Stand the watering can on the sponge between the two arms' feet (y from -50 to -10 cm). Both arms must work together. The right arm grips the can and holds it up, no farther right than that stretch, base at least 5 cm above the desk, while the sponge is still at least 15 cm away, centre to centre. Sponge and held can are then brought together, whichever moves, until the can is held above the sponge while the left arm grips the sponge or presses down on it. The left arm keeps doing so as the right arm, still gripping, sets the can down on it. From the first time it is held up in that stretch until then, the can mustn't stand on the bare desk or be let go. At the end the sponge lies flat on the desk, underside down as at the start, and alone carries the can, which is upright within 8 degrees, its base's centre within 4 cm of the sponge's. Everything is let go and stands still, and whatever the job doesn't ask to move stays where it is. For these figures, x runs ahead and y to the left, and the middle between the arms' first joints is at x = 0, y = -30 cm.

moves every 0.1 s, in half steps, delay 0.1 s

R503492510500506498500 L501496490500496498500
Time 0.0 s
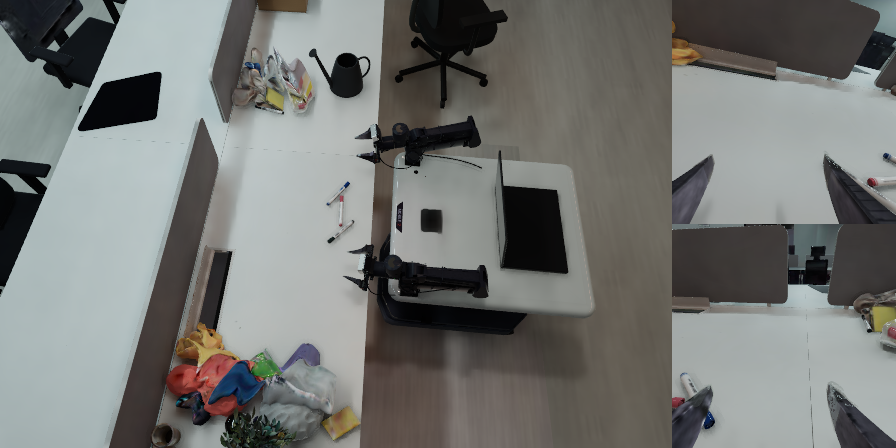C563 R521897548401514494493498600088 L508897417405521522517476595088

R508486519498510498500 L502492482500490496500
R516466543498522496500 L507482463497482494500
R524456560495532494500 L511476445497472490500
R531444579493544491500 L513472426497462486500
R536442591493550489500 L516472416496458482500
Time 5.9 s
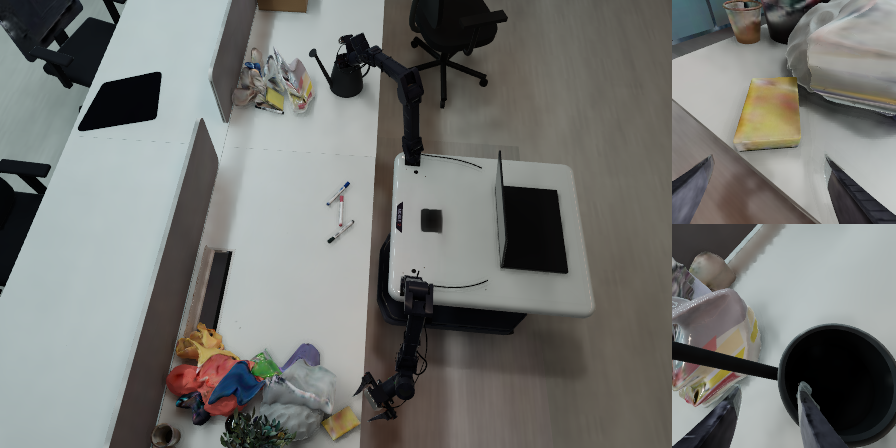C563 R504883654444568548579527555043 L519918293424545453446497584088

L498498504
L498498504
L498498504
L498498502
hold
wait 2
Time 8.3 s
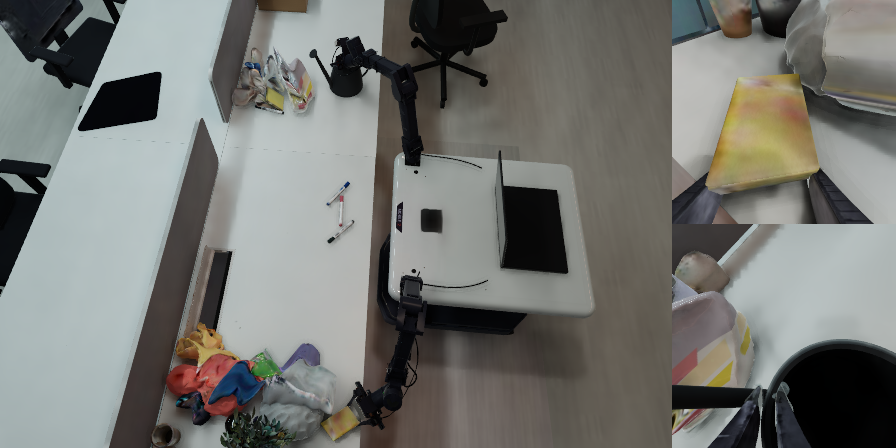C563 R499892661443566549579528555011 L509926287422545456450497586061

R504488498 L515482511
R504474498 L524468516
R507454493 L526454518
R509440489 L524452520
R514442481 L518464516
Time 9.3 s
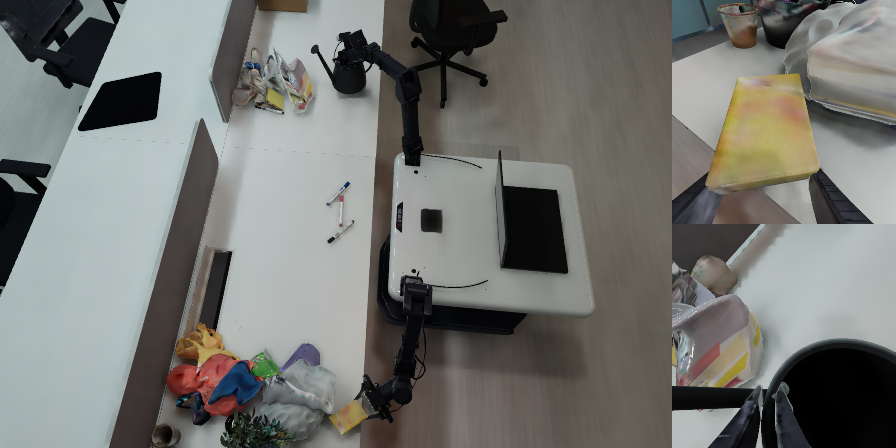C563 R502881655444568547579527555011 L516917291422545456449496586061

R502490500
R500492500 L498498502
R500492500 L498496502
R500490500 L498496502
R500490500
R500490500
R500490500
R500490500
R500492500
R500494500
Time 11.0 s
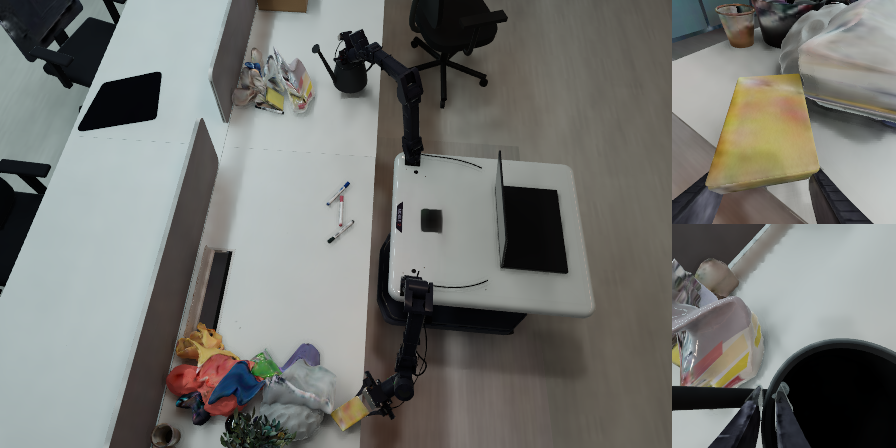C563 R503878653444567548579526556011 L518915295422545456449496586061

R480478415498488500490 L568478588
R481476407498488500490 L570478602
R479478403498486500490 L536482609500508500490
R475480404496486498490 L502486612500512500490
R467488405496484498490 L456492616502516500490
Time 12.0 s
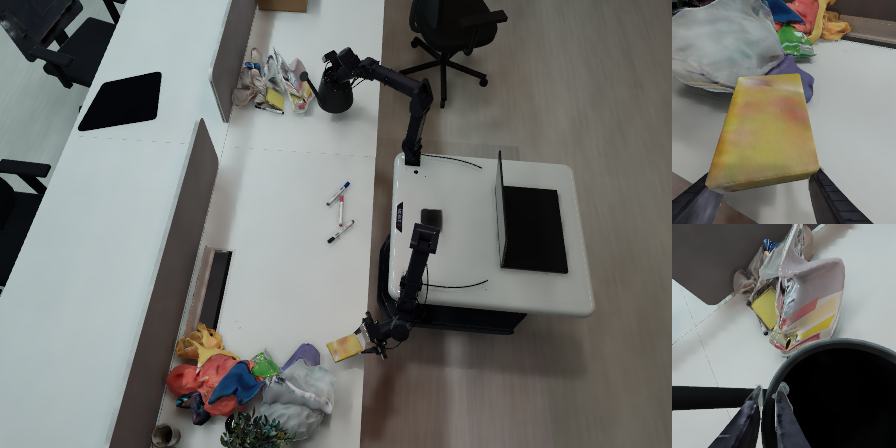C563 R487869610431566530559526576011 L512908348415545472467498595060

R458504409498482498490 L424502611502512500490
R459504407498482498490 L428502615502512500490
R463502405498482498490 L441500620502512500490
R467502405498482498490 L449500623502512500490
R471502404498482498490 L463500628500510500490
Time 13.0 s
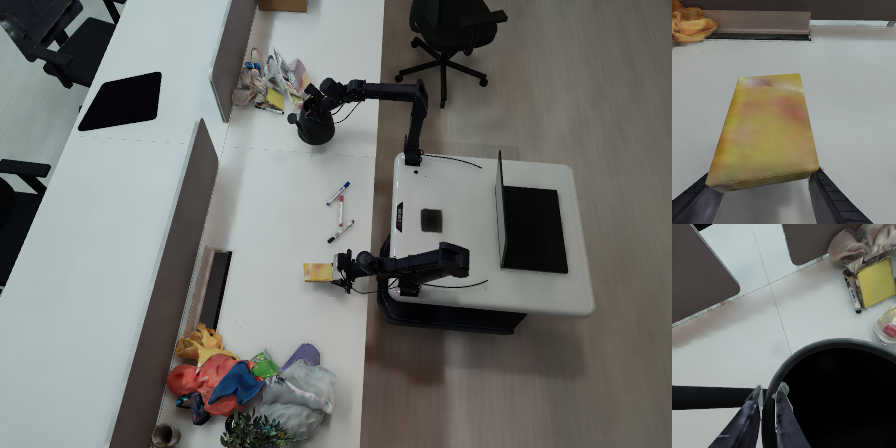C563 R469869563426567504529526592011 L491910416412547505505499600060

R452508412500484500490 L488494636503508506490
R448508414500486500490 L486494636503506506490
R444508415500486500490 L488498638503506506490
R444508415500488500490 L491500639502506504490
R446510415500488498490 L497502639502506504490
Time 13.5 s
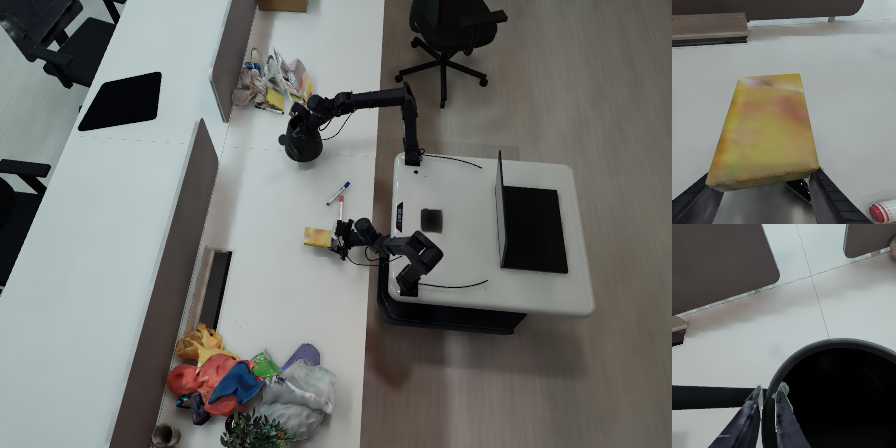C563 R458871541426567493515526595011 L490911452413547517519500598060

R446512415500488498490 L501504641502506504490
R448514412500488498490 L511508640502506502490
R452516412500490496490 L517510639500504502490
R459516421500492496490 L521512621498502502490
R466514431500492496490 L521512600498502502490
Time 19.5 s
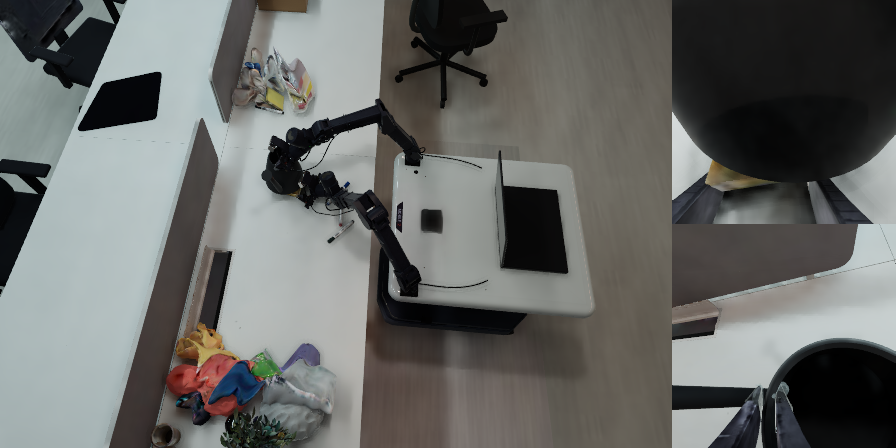C563 R441882511428567481503530595011 L457926515415545528531499595060

R499522494 L502506502
R499522494 L502506500
R499518494 L502506500
R500518496 L500506500
R502516496 L500506500
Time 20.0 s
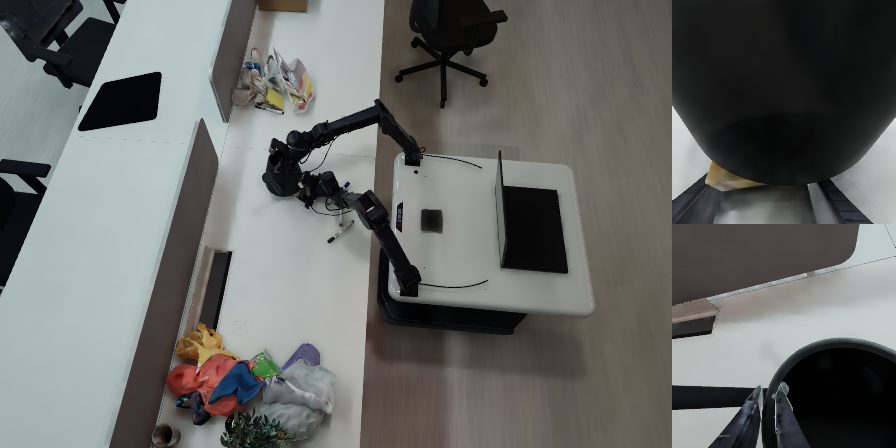C563 R440885511428566480502531595011 L457926515415545529531499595060

R504516498 L500506500
R504516498 L500506500
R504516498 L500506500
R504516498 L502506498
R504516498 L502506498
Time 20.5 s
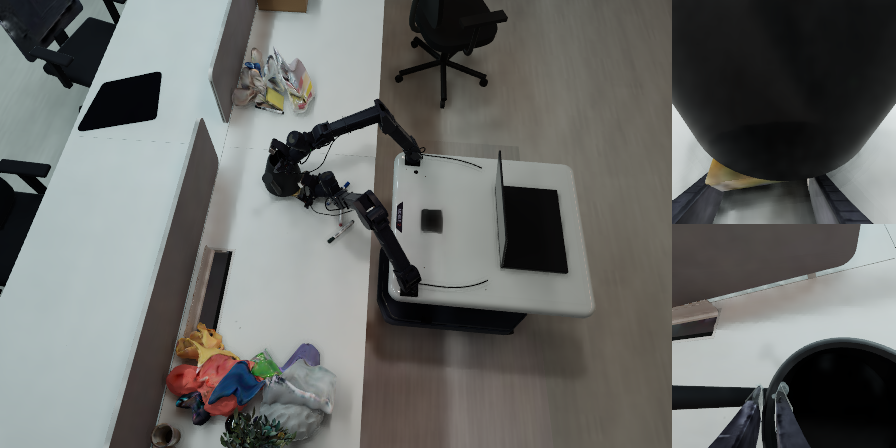C563 R440886510427565480502531595011 L457926515416545529532498595060

R504516498 L502504498
R504514498 L502506498
R504514498 L502506498
R504514498 L502504498
R504514500 L502504498
R504514500 L502506498
R504514500 L502506498
R504514500 L502506498
R504514500 L502506498
R504514500 L502506498
R504512500 L502504498
R504512500 L502504498
R504512502 L502504498
R502512502 L502504498
R502512502 L502504498
R502512502 L502504498
R502512504 L502504498
R502512504 L502504498
R502510504 L502504500
R502510502 L502504500
R502510502 L502504498
R502510504
R502510504502500496514 L502502498498500498524
R504510504502500496507 L502502500498500498524
R504510504502500496526 L508500499498500498518
R504510504502500496520 L516498501
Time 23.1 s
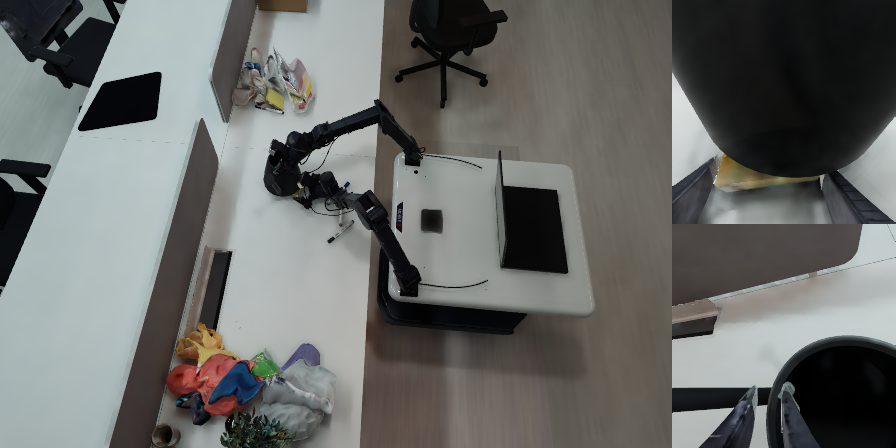C563 R440886510427566480502531595022 L456926514415545527530499595081

R511502505500502496512 L532490497
R515496507 L541482492
R529482509 L549466491
R539466510 L551450487
R554450515 L543436488507496505500
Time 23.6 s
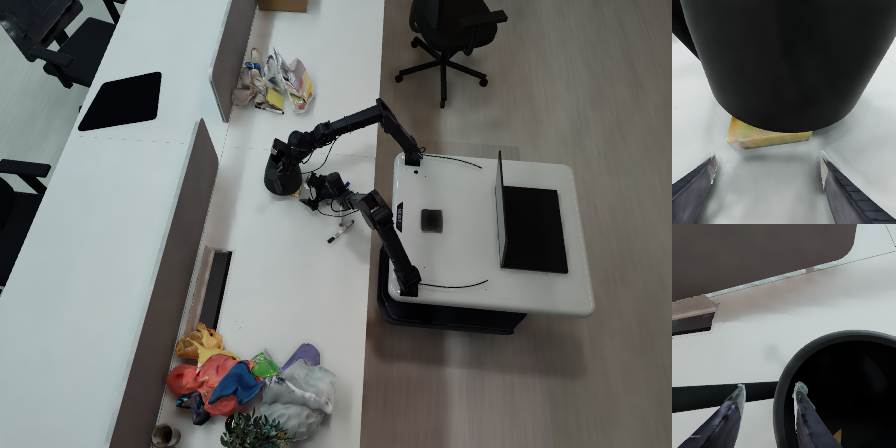C563 R444885511429568481503531595037 L465926512418549528533502594084

R562436516 L531422491511494507500
R564438518 L520424496513494509500
R562444518 L514434497511494507500
R546460516 L506448499511494507500
R531468511 L502452500511494507500
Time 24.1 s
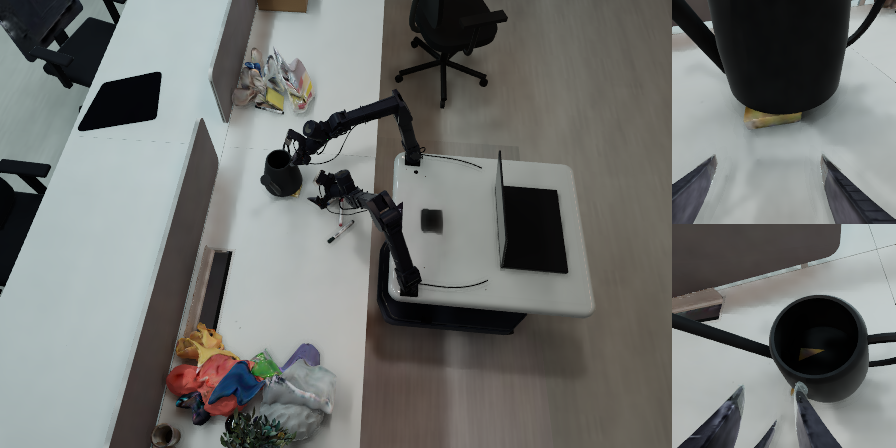C563 R458875515430568480503531595037 L474917509418549528534504594084

R513480507 L498458502511494507500
R504486504 L496460502511494507500
R498486502 L494462505513496507500
R498486502 L492464505513496507500
R498484502 L493464507513494507500
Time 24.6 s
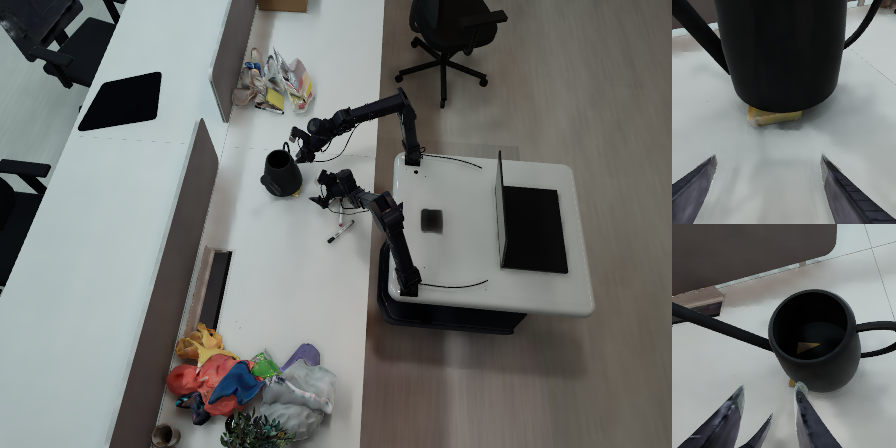C563 R462874515430569480503531595037 L475916508418550527534504594084

R498484502 L491464507513496507500
R496484502 L491462507513496507500
R496484502 L491462507513496507500
R496484502 L491464507513496507500
R496484502 L491464507513496507500
R496484502 L491464507513496507500
R498484502 L491464507513496507500
R496486500 L491464507513496507500
R496492500 L493470507511496505500
R498496500 L494480505506496503500
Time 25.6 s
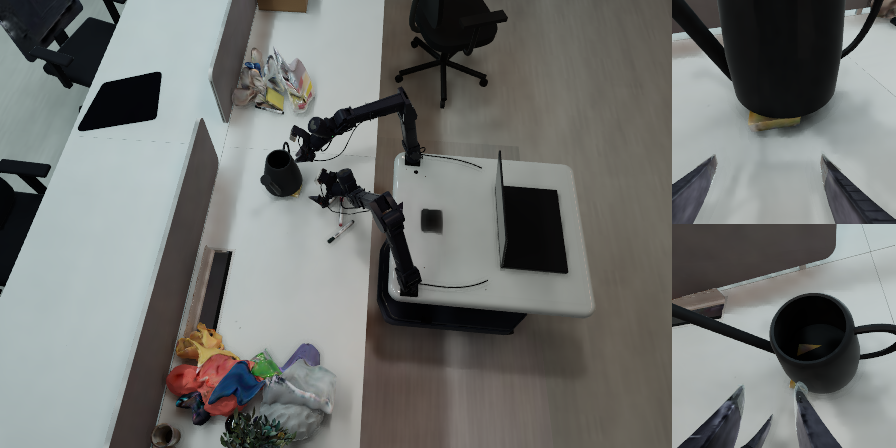C563 R462872516429568480503531595037 L475913509417548528533502594084

R498496500 L496490502
R498496500 L498494500
L500494502
L500494502
L500494502
L498496502
L498496500
L500496500
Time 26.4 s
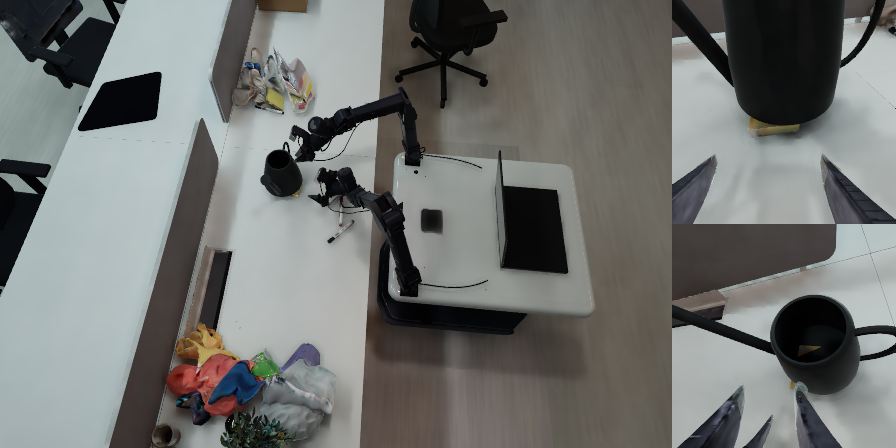C563 R461872516429567480503531595037 L474912509416546528532501595084

hold
hold
hold
hold
hold
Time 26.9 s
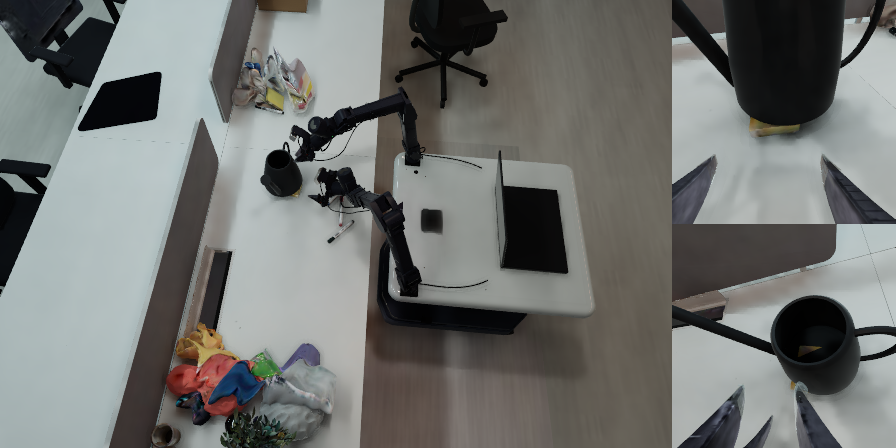C563 R461872516428567480503531595037 L474912509416546528532500595084

hold
hold
hold
hold
hold
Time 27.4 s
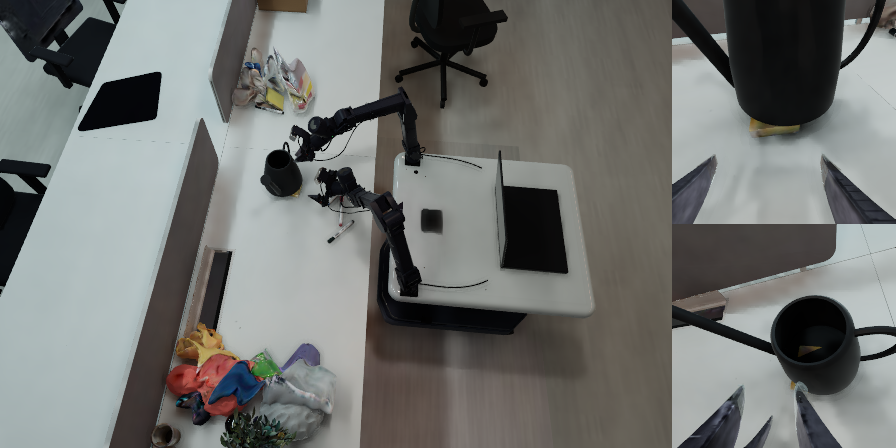C563 R461872516428567480503531595037 L474912509416546528532500595084

hold
hold
hold
hold
hold
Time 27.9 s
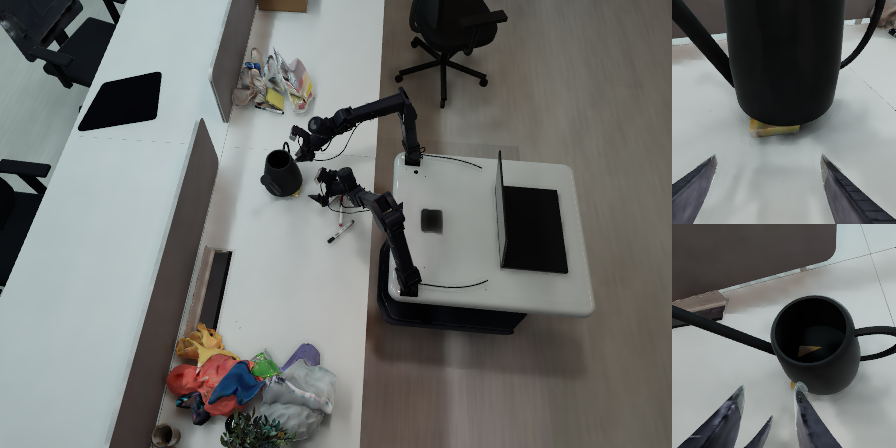C563 R461872516428567480503531595037 L474912509416546528532500595084

done
